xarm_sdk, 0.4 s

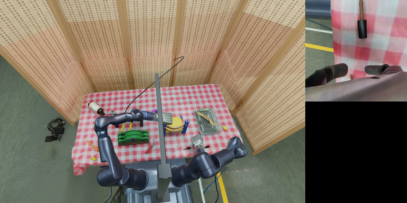R 241 -325 46, -15 -10 -98, 98 10 -16, 28, tips -10 92 119, -27 116 148, -30 76 98, -43 78 82, -58 81 72. L 372 -76 206, -1 13 -99, 6 -99 -13, 26, tips -3 91 117, 15 113 147, 17 78 90, 32 83 76, 51 85 69. Camera -151 23 1282, 56 -2 -83, -7 -100 -2
right.set_servo_cartesian([240.9, -324.8, 46.1, -170.7, 4.8, 96.4])
right.set_gripper_position(250)
right.move_thumb(-10.4, 91.9, 118.6)
right.move_index(-27.2, 116.2, 147.8)
right.move_middle(-29.7, 76.4, 97.7)
right.move_ring(-42.9, 78.3, 81.5)
right.move_little(-58.5, 81.2, 72.2)
left.set_servo_cartesian([371.5, -76.1, 205.8, -172.8, 0.0, 3.3])
left.set_gripper_position(235)
left.move_thumb(-3.0, 91.2, 117.2)
left.move_index(15.5, 113.0, 146.8)
left.move_middle(16.8, 78.3, 90.4)
left.move_ring(31.8, 83.4, 75.9)
left.move_little(50.5, 85.5, 68.5)

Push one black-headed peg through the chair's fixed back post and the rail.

right.set_servo_cartesian([240.0, -302.3, 40.9, -175.8, -7.7, 98.2])
right.set_gripper_position(298)
right.move_thumb(-10.2, 92.3, 117.8)
right.move_index(-27.2, 115.6, 147.6)
right.move_little(-58.4, 81.2, 72.0)
left.set_servo_cartesian([369.5, -76.1, 203.8, -172.5, 0.0, 2.9])
left.set_gripper_position(0)
left.move_thumb(-3.0, 91.2, 117.3)
left.move_index(15.5, 112.7, 146.7)
